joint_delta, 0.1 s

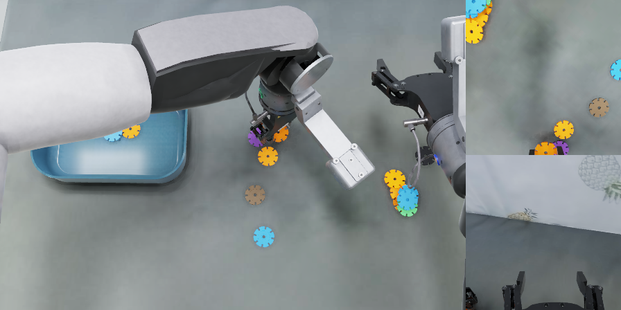R joints -8 11 2 -126 10 61 5, 469 -208 176, 82 14 -56, 16 -99 -1, 70. L joints -85 4 115 -70 -12 15 -64, 417 -38 44, 0 -1 -100, -66 76 -1, 30. Camera 147 -3 864, 27 4 -96, 4 -100 -3

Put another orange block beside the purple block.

L528485509529506498516495
